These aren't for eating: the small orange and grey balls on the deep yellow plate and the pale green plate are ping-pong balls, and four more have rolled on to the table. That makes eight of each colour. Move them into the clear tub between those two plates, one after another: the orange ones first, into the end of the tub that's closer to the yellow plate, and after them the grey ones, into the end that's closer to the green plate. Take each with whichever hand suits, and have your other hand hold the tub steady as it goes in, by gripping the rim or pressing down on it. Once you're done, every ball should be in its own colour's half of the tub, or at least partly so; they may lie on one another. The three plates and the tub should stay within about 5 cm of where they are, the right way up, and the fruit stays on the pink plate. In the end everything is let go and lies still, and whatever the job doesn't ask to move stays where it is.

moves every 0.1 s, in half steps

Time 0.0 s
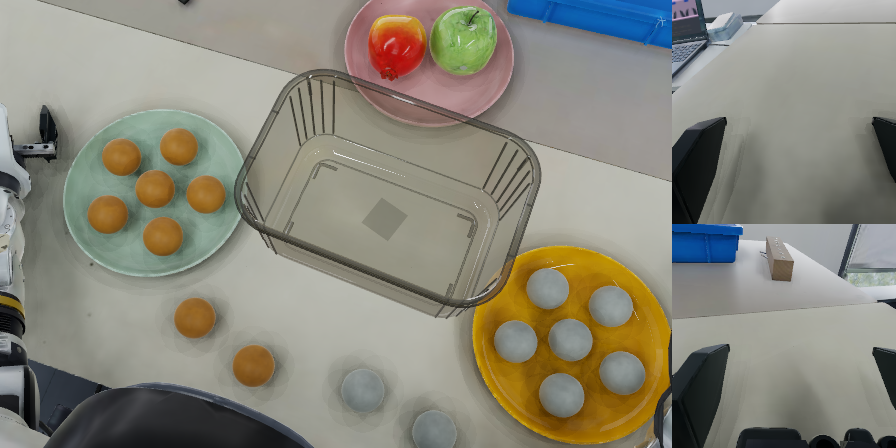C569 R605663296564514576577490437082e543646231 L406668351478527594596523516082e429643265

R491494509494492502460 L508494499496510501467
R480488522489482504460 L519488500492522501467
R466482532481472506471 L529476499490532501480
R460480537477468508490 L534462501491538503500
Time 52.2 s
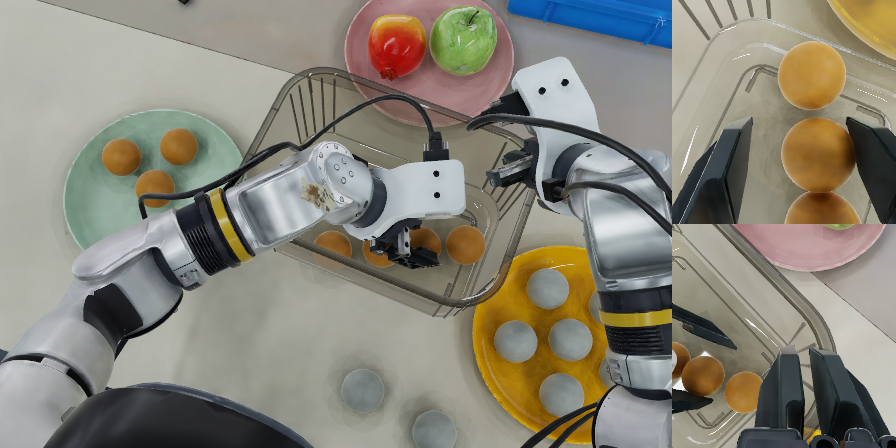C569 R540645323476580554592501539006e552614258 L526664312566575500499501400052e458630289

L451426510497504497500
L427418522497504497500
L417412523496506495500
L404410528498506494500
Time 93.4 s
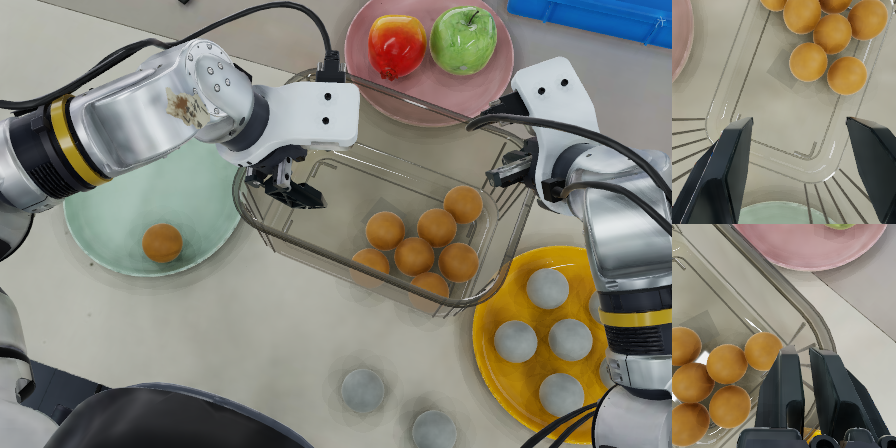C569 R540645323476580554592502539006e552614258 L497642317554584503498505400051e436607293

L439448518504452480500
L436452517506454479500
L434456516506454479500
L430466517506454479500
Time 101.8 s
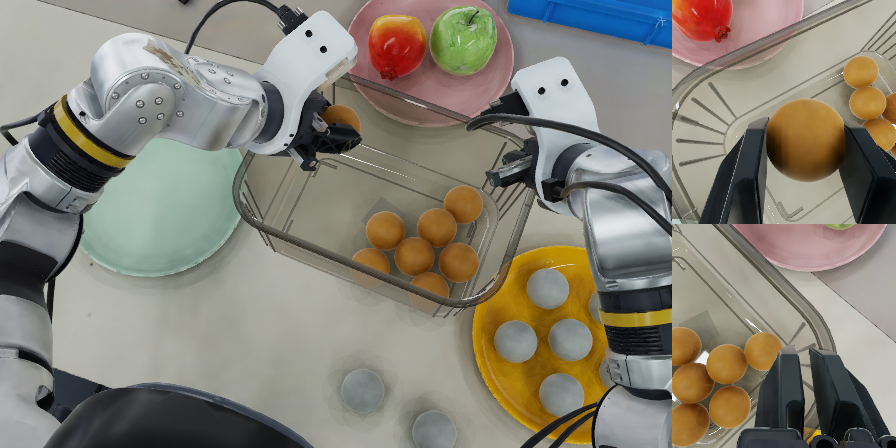C569 R540645323476580554592502539006e552614258 L503642330559575531558487420033e443617294

L539538491495500504490
L550550485494502506490
L528536497496498506490
L526538496496496506490
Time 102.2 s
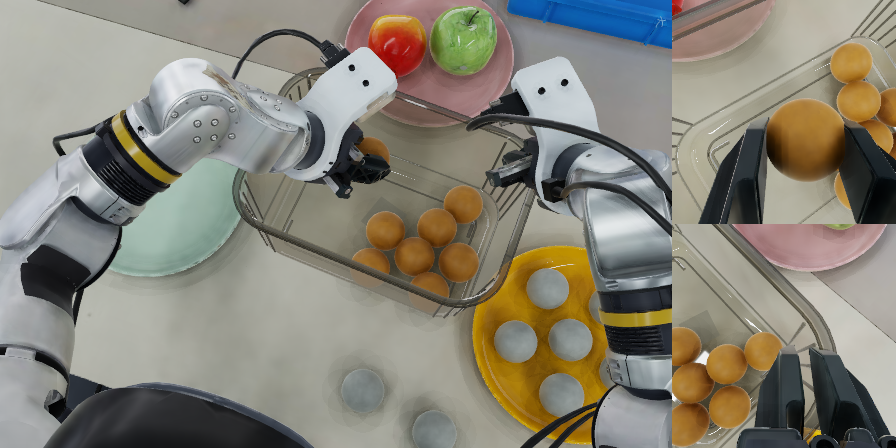C569 R540645323476580554592502539006e552614258 L510651326557578526557485419033e449620294

L533544491496496506490
L541556484494498506490
L528540495497498505490
L520536502
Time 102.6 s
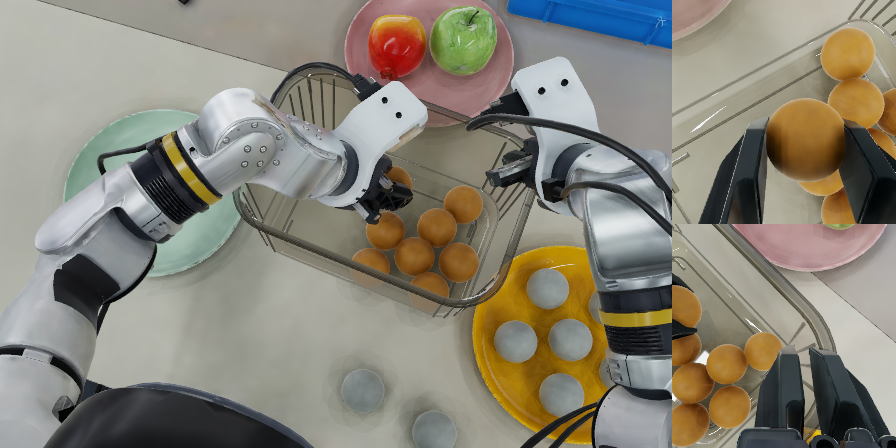C569 R540645323476580554592502539006e552614258 L516660323554581523558485420033e455623293

L522536501503498501490
L519524500
L518518503
L519518500502498499490
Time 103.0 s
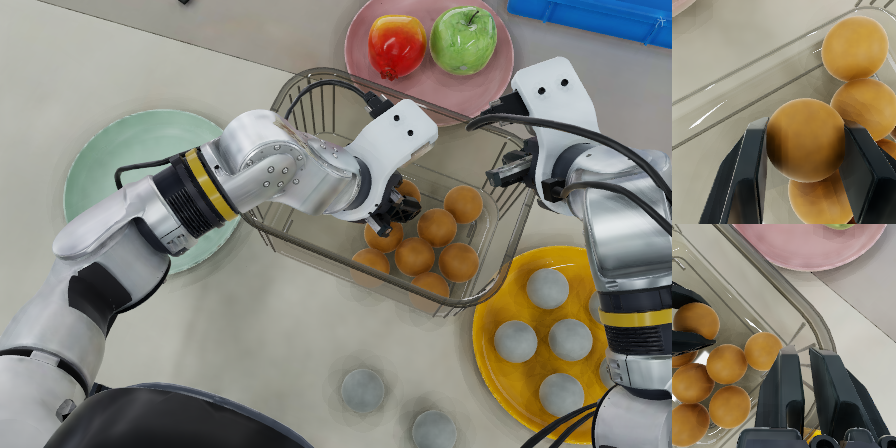C569 R540645323476580554592502539006e552614258 L519666322553582523558485420033e457625292

L523520499
L517514501501498502490
L515508501
L515502501
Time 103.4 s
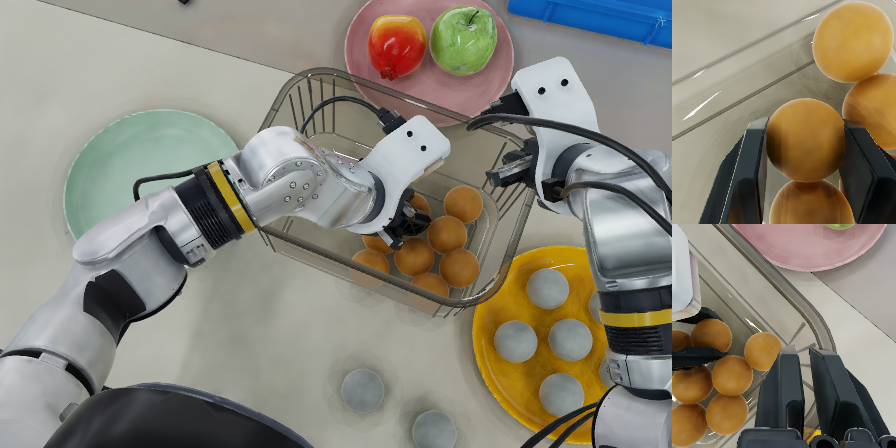C569 R540645323476580554592502539006e552614258 L522669320552583522558485420033e461626290

L520496502
L519498500
L519500500
L513500500
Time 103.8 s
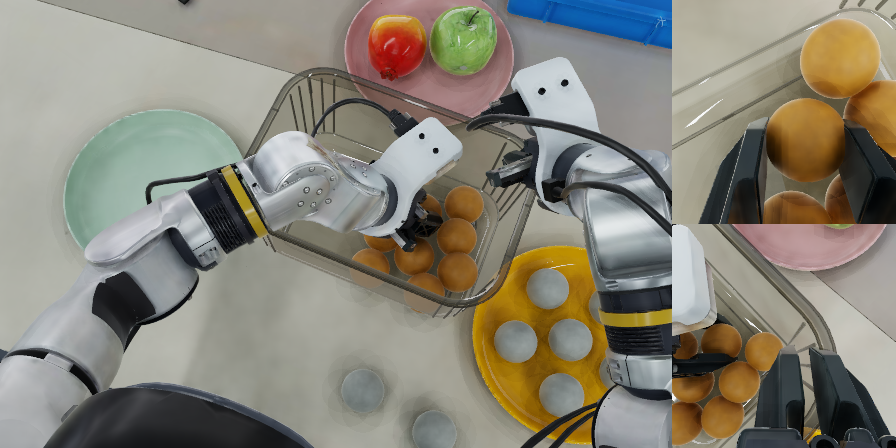C569 R540646323476581554592502539006e552614258 L525670320552582524559485420033e463626290

L508500499
hold
hold
hold
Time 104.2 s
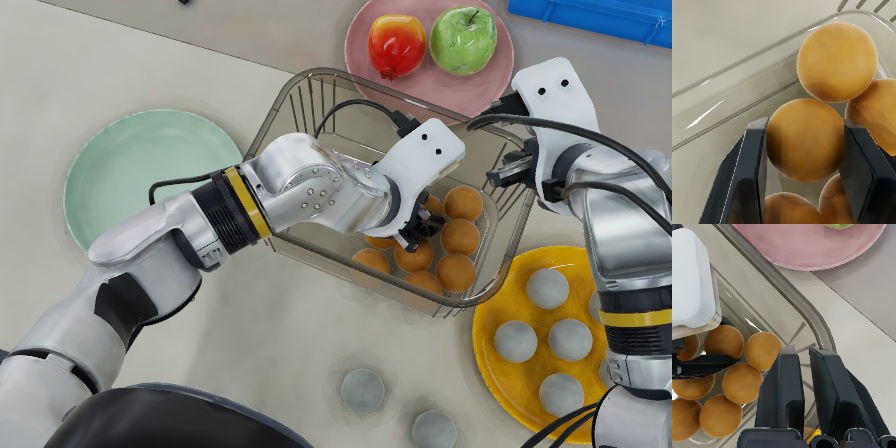C569 R540646323476581554592502539006e552614258 L525670320552582524559486420033e463626290

hold
hold
hold
hold
hold
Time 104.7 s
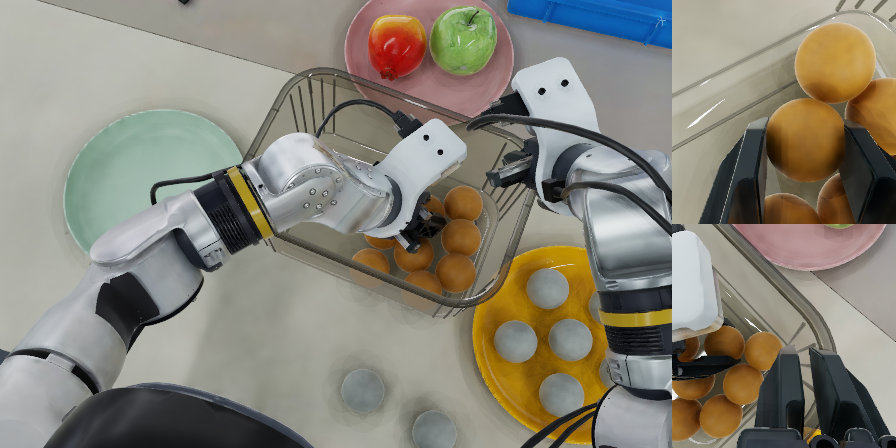C569 R540646323476581554592502539006e552614258 L525670320552582524559486420033e464626290

L501498502500500500520
L501498502500500500520
L501498502500498500514
L501496502
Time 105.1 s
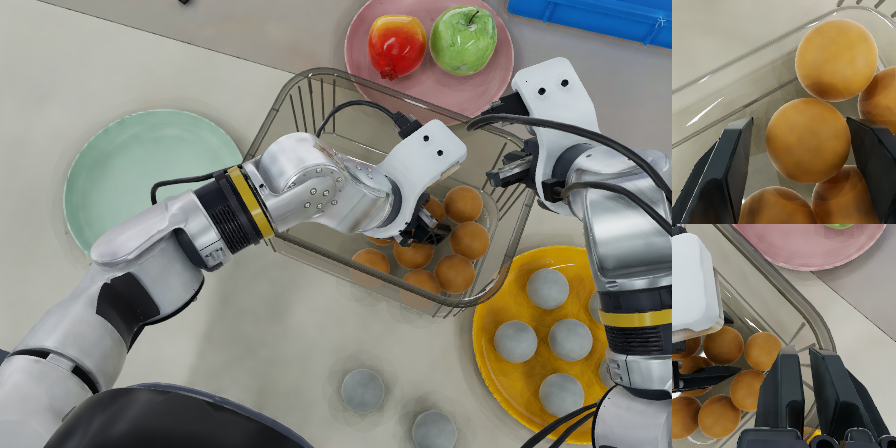C569 R540646323476581554592502539006e552614258 L525670320551583523559486420052e464626290

L501496502
L501496502
hold
L492474496
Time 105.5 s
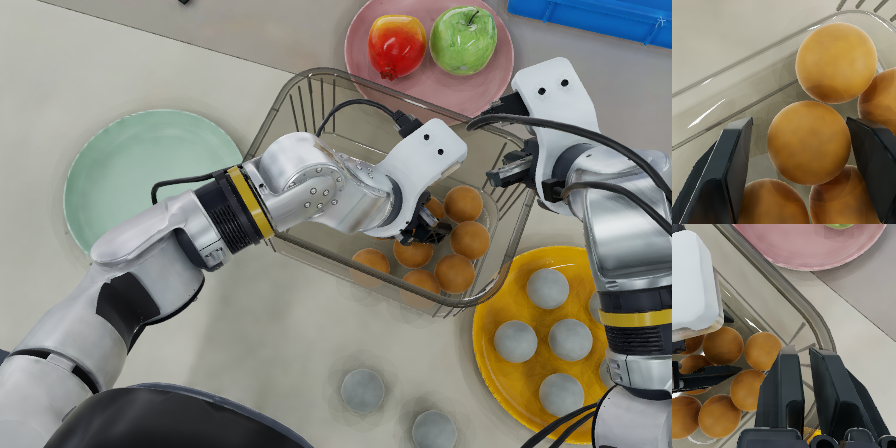C569 R540645323476580554592502539006e552614258 L525669320551582524559487421052e463625290

L485448492
L462422506500510500500
L444410521501520502500
L426404531503528501500
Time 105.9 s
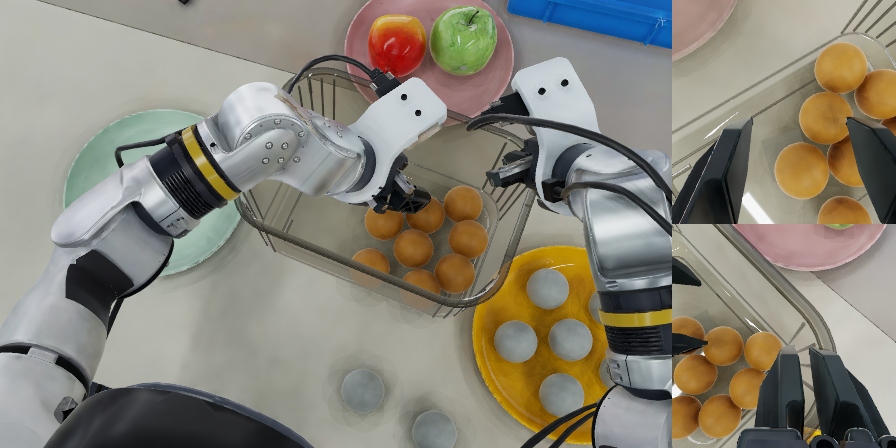C569 R540645323476580554592502539006e552614258 L517655324552582524555489417052e457619294

L422408526501530502500
L418418538504526507500
L419424548509522508500
L435454551508514506500
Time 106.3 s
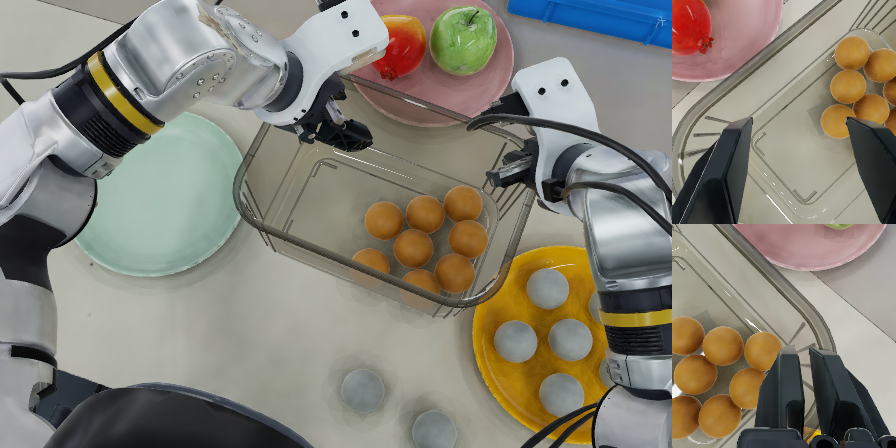C569 R540645323476580554592502539006e552614258 L504638332554582519542494409052e448604296

L454478545508508504500
L470492535505504503500
L473490532507500502500
L476490529
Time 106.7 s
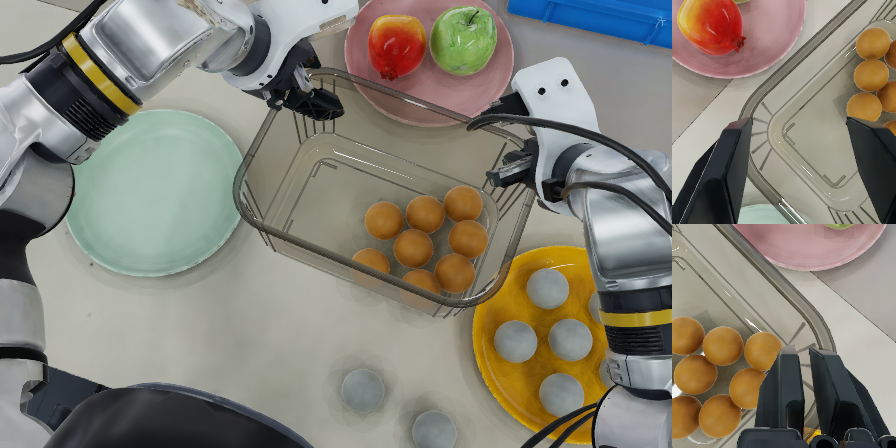C569 R540645323476580554592502539006e552614258 L499636337554582520538497408052e446600296

L481492525
L482492523504498501500
L482494523
L484492520504500501500
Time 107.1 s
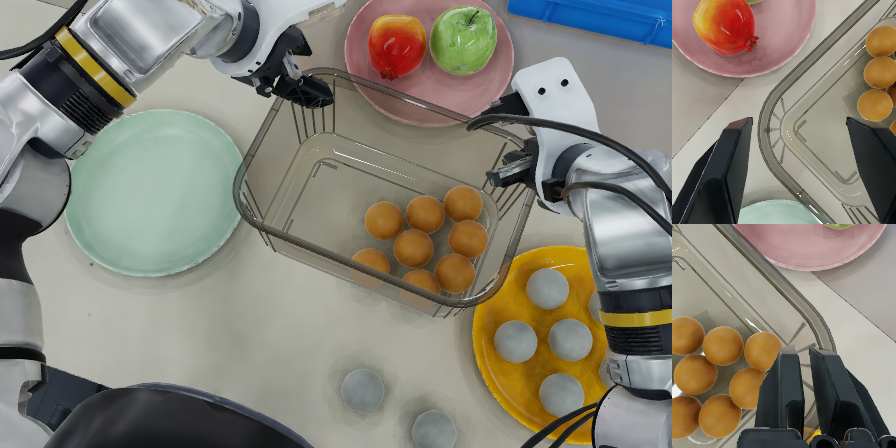C569 R540645323476580554592502539006e552614258 L497635340554582521538499407052e446599296

L484492520
L487494517
L489496512
L492496509
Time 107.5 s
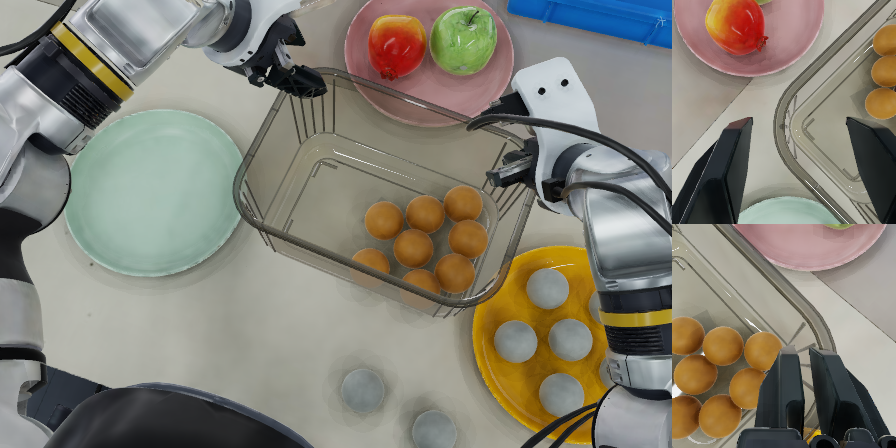C569 R540645323476580554592502539006e552614258 L495634342554582521537499407052e447599296

L496498506
L496498506
L496498506
L496498506
L497498503
hold
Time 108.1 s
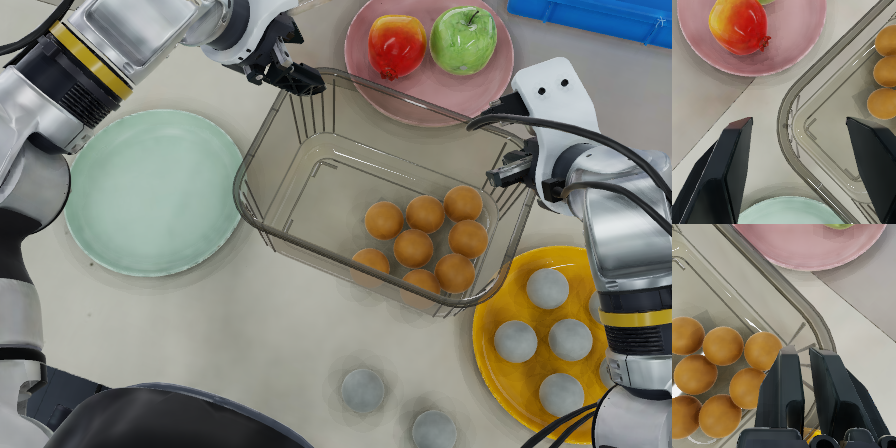C569 R540645323476580554592502539006e552614258 L495634342554582522538500407052e446599296

hold
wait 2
R500500500500500500532 L500500500502500499486
R500500500500500500532 L500500500500500500486
R493500498501498502523 L500500500500500500492
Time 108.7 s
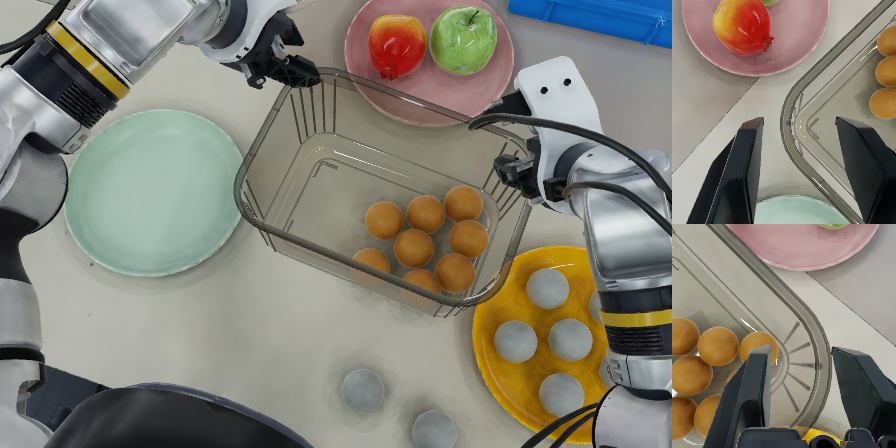C569 R541645323478580555593500538035e552614258 L494634342553581523538501408039e446599296

R493500498499498503505
R495500497
R497502499
hold
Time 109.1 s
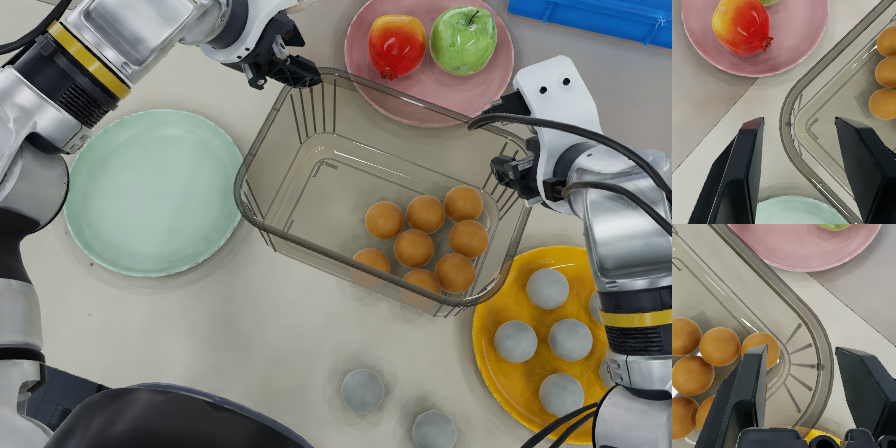C569 R541645323477580555593500538037e552614258 L495634342553581522538500408039e446599296

R501478491 L502512499
R504452482 L504524501
R496448457503488501500 L507534502
R483456436504478505500 L508538504
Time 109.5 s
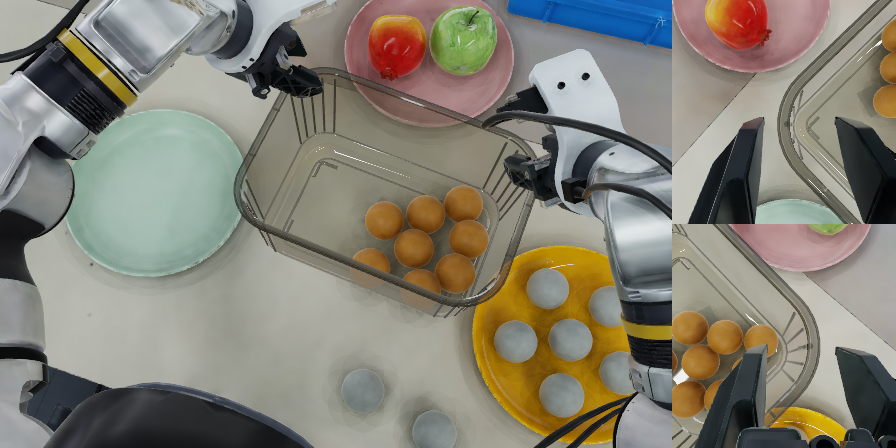C569 R542638319477580555592499540037e555611255 L495638342553582522538500407039e447601296

R477474449504478507500 L506524504
R466486448503476508500 L506522504
R461490441504474507500 L506522504
R464490430504472507500 L505528503
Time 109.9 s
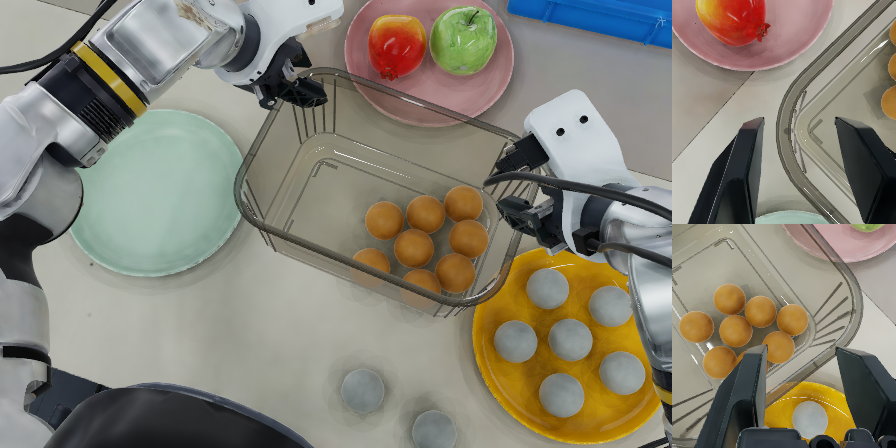C569 R538636308467578552585501552037e560611247 L496643343553582522538500407039e447603296

R458486430504470507500e523494442 L505518503
R453488429504468507500e519490443 L503506503
R446490425505468509500
R460496450504478507500
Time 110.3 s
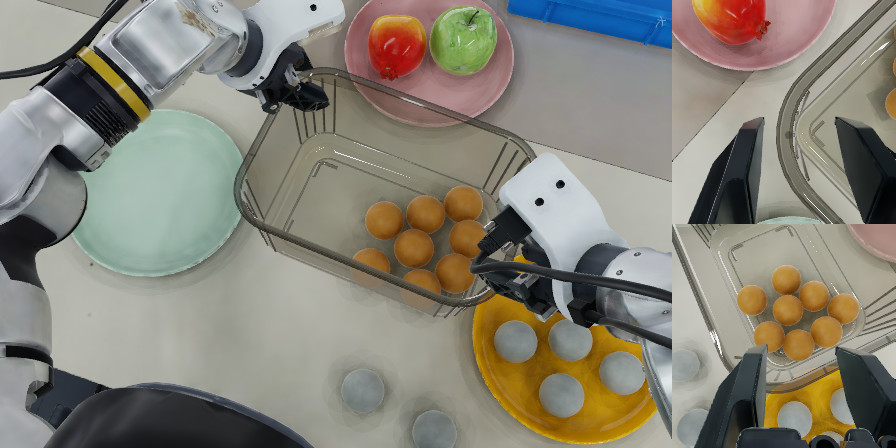C569 R531635296455577546575503567037e563610237 L496644343553582522538500408039e447604296

R461494454504480505500
R461496446504478505500
R456502430501476504500
R465498453504482505500
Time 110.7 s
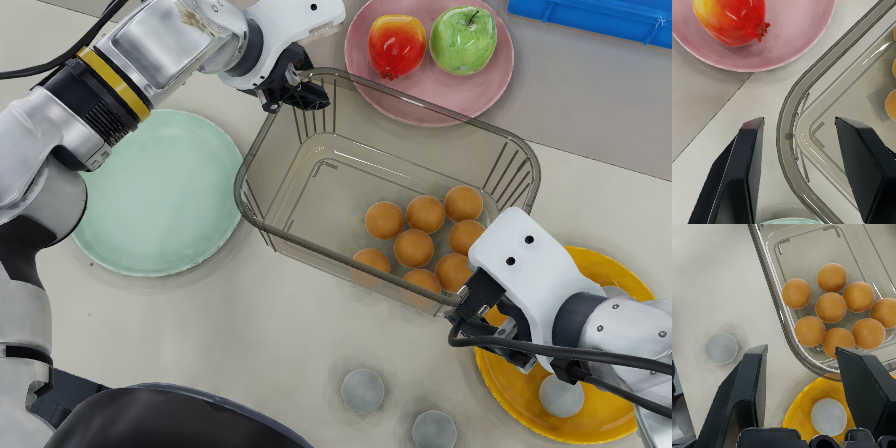C569 R524635286448575541565504576037e564611231 L496644343553582522538500408039e447605296

R463508458503482503500
R461522454501482504500
R453534442501478504500
R469520464503486503500
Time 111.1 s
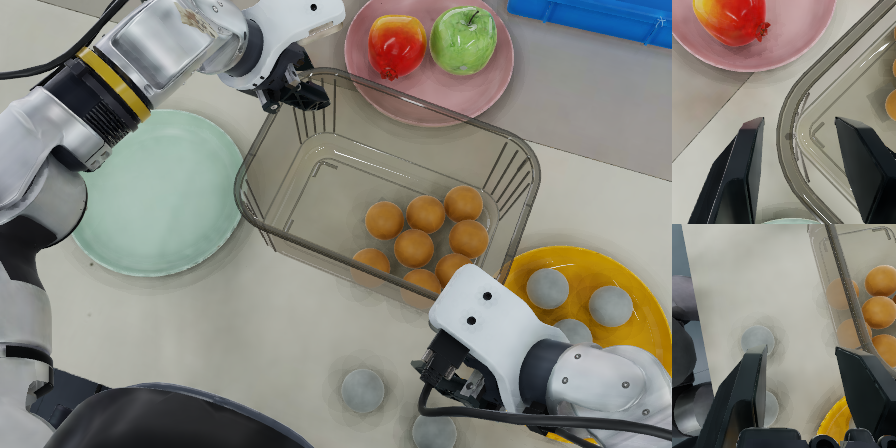C569 R517639277442574535556505583037e564613226 L496644343553582522538500408039e447605296

R472532478503490501500
R472550484503492501500e496520489
R468568479499490503500e496528487
R478552486500492500500
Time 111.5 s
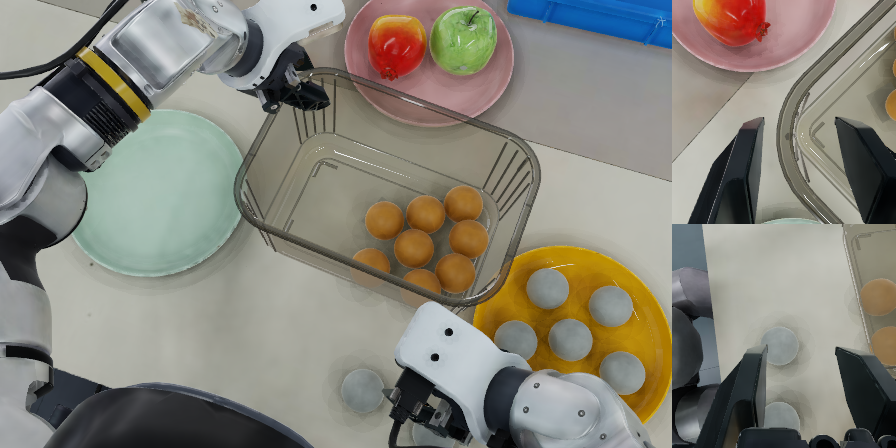C569 R512647274439573532550504586037e563616224 L496644343553582522538500408039e447605296

R482546491
R486544490500496500500
R486544490
R489538493
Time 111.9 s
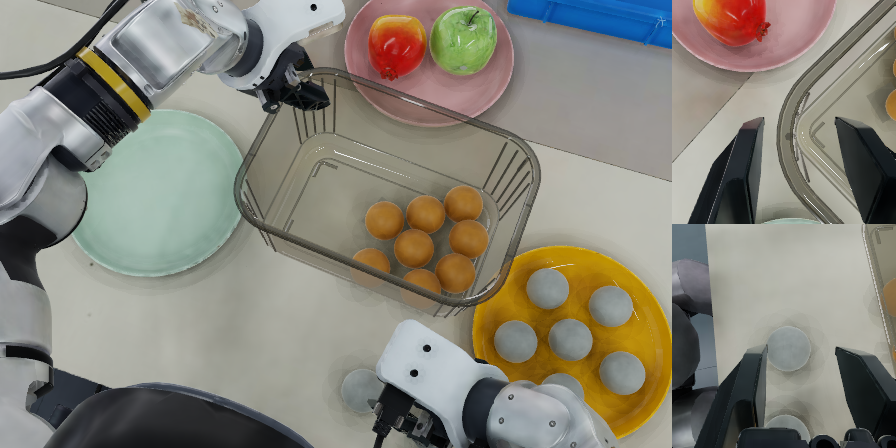C569 R510653273439573531548503588037e562620223 L496644343553582522538500408039e447605296

R489532493
R493528492498498501500
R493524492e499500498
R493522492e500498500
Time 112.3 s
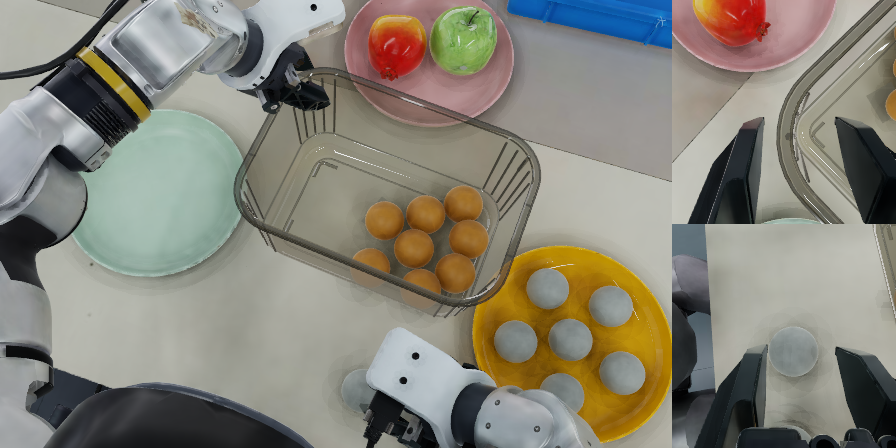C569 R508657272438572531547502588037e562622223 L496644343553582522538500408039e447605296

R493522492
R493524492498500501500
R496518495
R498512494
